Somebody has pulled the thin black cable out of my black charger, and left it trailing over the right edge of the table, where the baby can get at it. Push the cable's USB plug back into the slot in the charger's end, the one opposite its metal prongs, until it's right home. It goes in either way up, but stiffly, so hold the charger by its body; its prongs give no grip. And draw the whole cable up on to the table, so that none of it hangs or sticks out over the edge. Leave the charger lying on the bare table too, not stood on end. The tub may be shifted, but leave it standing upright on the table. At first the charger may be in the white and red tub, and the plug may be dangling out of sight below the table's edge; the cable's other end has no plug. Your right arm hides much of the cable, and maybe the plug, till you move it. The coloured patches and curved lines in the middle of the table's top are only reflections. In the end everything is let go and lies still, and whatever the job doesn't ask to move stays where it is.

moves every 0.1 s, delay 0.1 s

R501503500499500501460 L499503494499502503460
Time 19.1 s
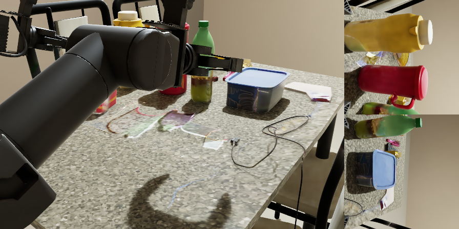C522 R528550438549525583586500450108e446544316 L442555509571528565568500427108e337544407

R502507500497500502460 L497505489498504507460
R504510501496500502460e522498494 L496508482496507511460e480493521
R505512501495499502460e528497492 L495509477495508513474e479492526
R505516501493498502462 L494508476496509515490
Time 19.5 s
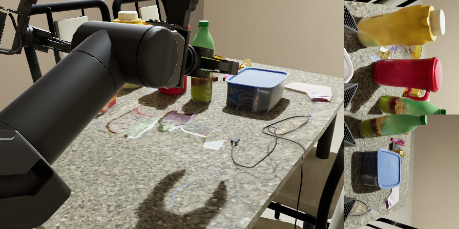C522 R528552438549529582586501449072e449544315 L441558504571537560564502423072e334543410

R505515501494499503473 L496507476496509514500
R506513501494500503485 L496506477496509514500
R506514500494500503495e522498501 L496507476495509514500
R506513501495500503500e523497500 L497506477496509514500
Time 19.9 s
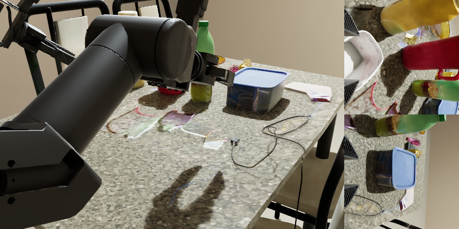C522 R530559438545540580587500451036e457544317 L437564493566559546551510414062e331541422

R506515500494499503500 L497507477496509514500
R505515502494499503500 L497506477496509513500
R506514501494500503500 L497506477496509513500
R505514502494499503500 L490509483496508517500e497465576
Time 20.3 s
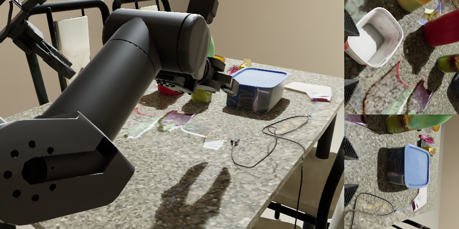C522 R532566438543549576587499451036e464543318 L436568481559573533537511408062e334540435

R505514502494499503500e516499508 L488510479494509519500e506462578
R505514501494499503500 L485511474493511522500e512459577
R506514501494500503500 L482511473493511524500e517454575
R505514502495500503500 L480512474493511525500e522452569
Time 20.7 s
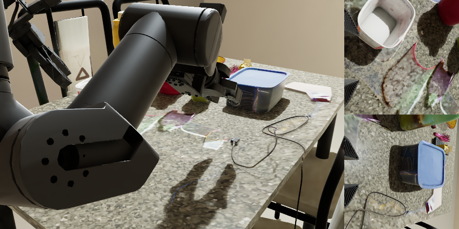C522 R534572438540558572588499452035e469543322 L435572472550584522525511404062e336531454

R505514502495499503500 L480514477494511525500e527455559
R504515501494499504500 L483515480495510522500e530463545
R505513501494500503500 L490512484497509516500
R503507502497500502500 L496506490499505509500
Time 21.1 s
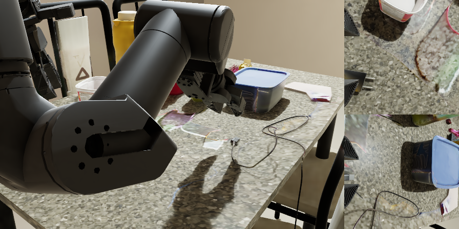C522 R536577438537564567588500452035e473543326 L429577462527596509510507401062e344518473

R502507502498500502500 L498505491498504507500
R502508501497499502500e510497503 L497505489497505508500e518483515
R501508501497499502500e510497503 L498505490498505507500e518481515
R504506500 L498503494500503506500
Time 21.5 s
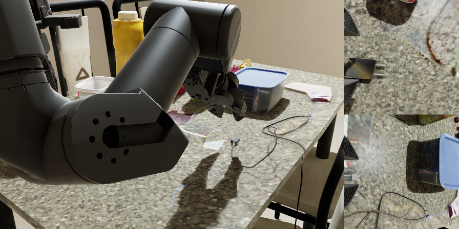C522 R537581439534568565588501453035e476542329 L427580457515599503502503400062e351513478

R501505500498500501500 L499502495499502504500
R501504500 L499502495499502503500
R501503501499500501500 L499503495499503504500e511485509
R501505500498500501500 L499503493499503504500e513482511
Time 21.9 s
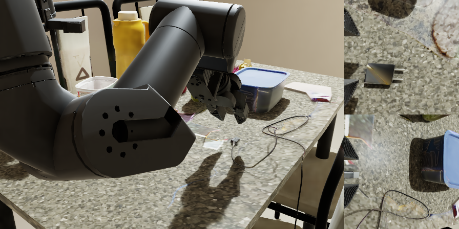C522 R538583438533570563588500453035e478542330 L426581454508600501497501400062e357509481

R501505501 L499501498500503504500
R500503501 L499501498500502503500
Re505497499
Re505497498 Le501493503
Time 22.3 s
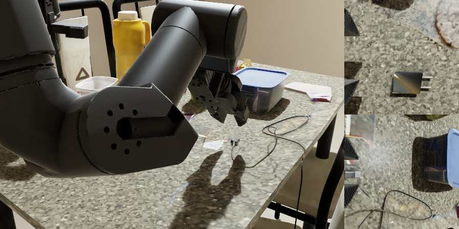C522 R538584439533572562588500453035e479542331 L426582452503600500494500400062e361505483

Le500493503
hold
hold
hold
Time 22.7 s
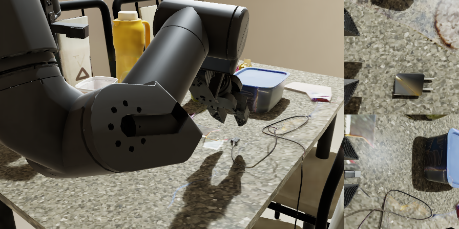C522 R538584438533572561588500453035e480541330 L426582452503600500494500400062e361504484

hold
R501506502499499501493 L509505492
R502512504498499501493 L518509487
R503515505498500500495 L524512481500500501500
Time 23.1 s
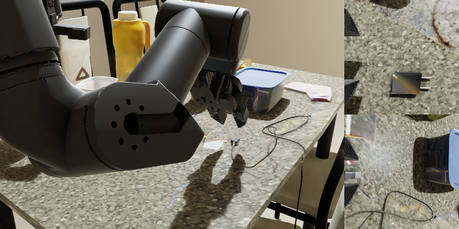C522 R539586439532572561588500453032e480541331 L428583451503600500494500400062e364504483

R502516506499500501500 L525515480500500502500e537497498
R501517506 L524514479e537494498
R500510504 L514506493
R499507502499499500500 L509510494500501501500
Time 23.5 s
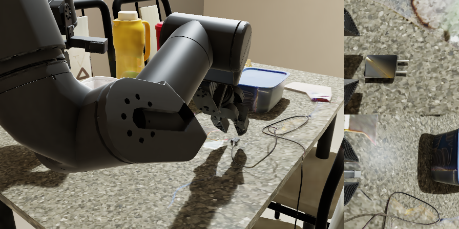C522 R540592441532574560588500453030e481541333 L438588443502600500494500400062e376505482

R500507502 L510514494
R501508501 L510514491
R500507501 L507512492e514501496
R500505500 L506510493500500501500e513499497
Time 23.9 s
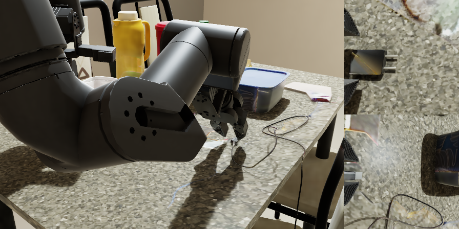C522 R540594442531574560589500454030e481541333 L441592441501600500494500400062e381507480

R500503500 L503508499
R500503500 L502508500
R500503500 L500508500
R500503500 L499508498
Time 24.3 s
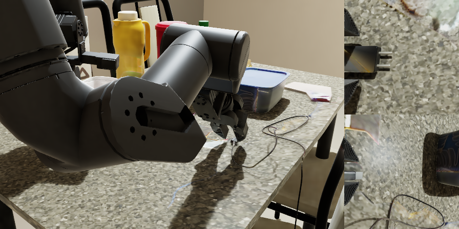C522 R540596442531574560589500454030e481541333 L443596440501600500494500400062e384507479

R500503500 L499508498
R499502500 L499507498
R499501499 L499504499
L499502499
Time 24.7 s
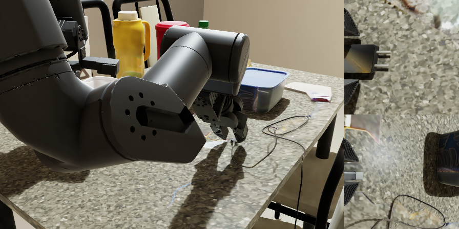C522 R540596442531574560589500454030e481541333 L443598440501600500494500400062e384509479

hold
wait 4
R500501500
R500503500
R500505499
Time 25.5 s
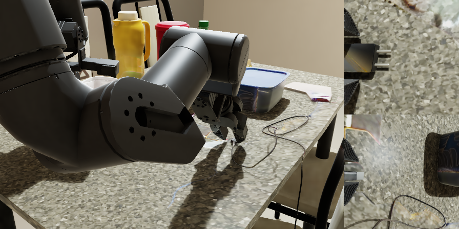C522 R540597442531574560589500454030e481541333 L443599440500600500494500400062e384509478

R499506499
R499506499
R500506499
R499506499
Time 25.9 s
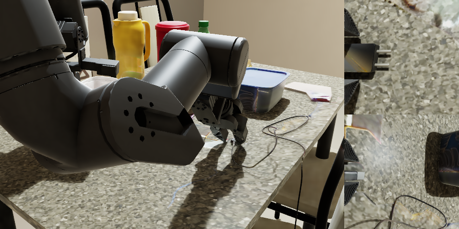C522 R540598442531574560589500454030e481541333 L443599439500600500494500400062e384509478

R499506499
R499507499
R500500500500500500500
R500500500
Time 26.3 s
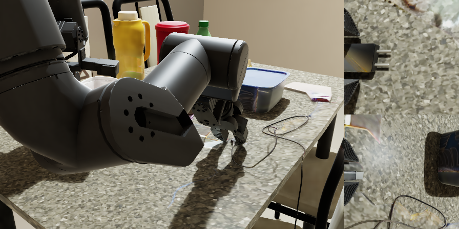C522 R540598443532573561589500454030e481541333 L443599439500600500494500400062e384509478

hold
hold
R500501500500500500471 L500500500500500500460
R500501500500500500471 L500500500500500500460
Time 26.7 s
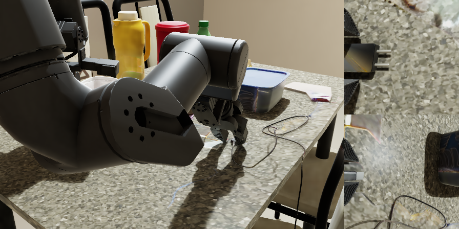C522 R540598443532573561589500454025e481541333 L443599439500600500494500400058e384509478

R500501500500500500481 L500500500500500500460
R500501499500500500487 L500500500500500500462
R500501499500500500487 L500500500500500500462
R500501499500500500487 L500500500500500500462
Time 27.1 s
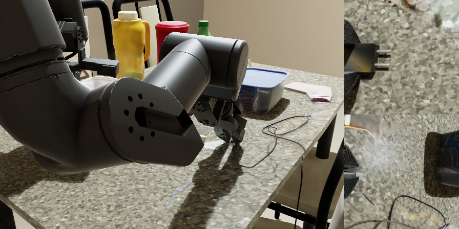C522 R540598443532573561589500454014e481541333 L443599440500600500494500400038e384509479

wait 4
R500492500 L501488501
R500483500 L503476501
R489476500501499498490 L509478505500493498490
R480473500502498496490 L512487508499486497490
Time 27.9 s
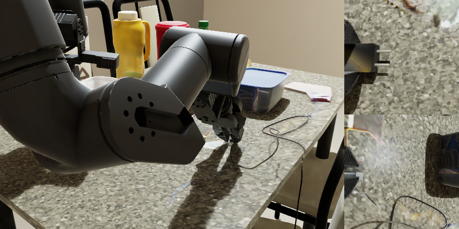C522 R539597442531574560589500454014e481541333 L443594439499600499494499400038e384507479

R468484497501497497490 L510493508498483498490
R464491496501497497490 L510495505497483498490
R474496498501497498490 L506497503498489498490
R474497498501497498490 L507497504498489498490e495495504
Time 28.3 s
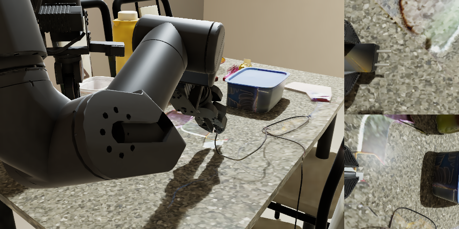C522 R528590440532572562590496458014e476542327 L447591441503600497517496402038e380506481

R470494497501497496490 L510496505498485498490e495495504
R474496499500498497490 L507497507499490499490
R473496499501498498490 L507498505499490499490
R469493498501497497490 L511496506498485498490
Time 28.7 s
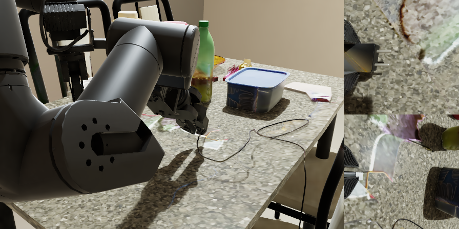C522 R518589438534570563591492460014e471543323 L450590443506600495532493406038e378506482

R474496499501497498490 L508497504498489498490
R474496499501497498490 L507498504498489498490
R470494496501497496490 L510497505498485498490
R474495498501497498490 L507497505498489499490e497496502
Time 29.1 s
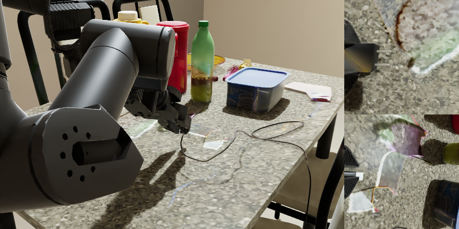C522 R509588437534569564592489463014e467543319 L453590444509599494546490412038e376507481

R474496498501497498490 L508497504498489499490e498496503
R470494497501497496490 L510496507499485498490
R473496498501497498490 L507497505499489499490
R474496498501498498490 L506498503498489499490
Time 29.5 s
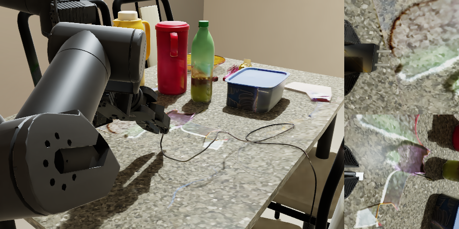C522 R496588435534567566593484467014e463541314 L457589446513599493563487424038e374507482

R470493497501498496490 L511497506497485498490
R472495499501497499490 L507497504498490498490
R473495499501497499490 L507497504498489498490
R471494497501497496490 L510497505498485498490e498500500
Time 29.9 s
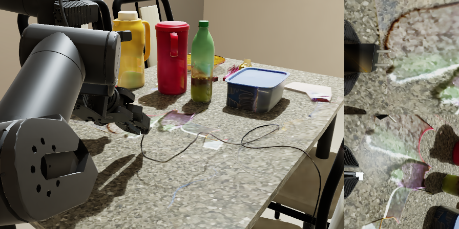C522 R486587434535566566594481470014e460541311 L461588448516598492574483435038e373509481

R473496498501497498490 L507498504498489499490e500497501
R473496498501497499490 L507497504499490499490
R470493497501497497490 L510496507498485498490
R474495498501498498490 L507497503498489499490
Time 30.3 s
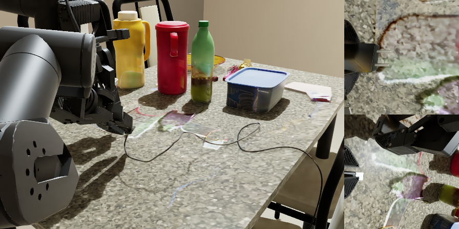C522 R478586432535565568594477473014e459540309 L464587449519598493583480448038e372509481

R477495502501497498490 L507498502498490499490
R478494505501497497490 L509497503498488498490
R477495506501497498490 L508497503498489498490
R488496511501498498490 L506497502499492499490
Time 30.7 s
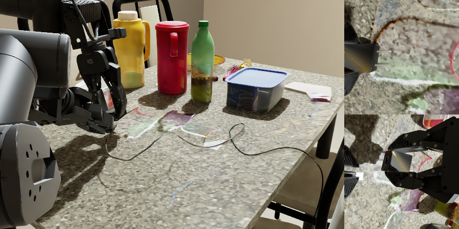C522 R466585432535563569594473477014e457540308 L467587451522597494591477466038e372512479

R498497513 L505497502499494499490e503497501
R503496514501499499490 L504497501499495499490e503495502
R502496512 L503498503500496499490
R501496510501500499490 L502498502
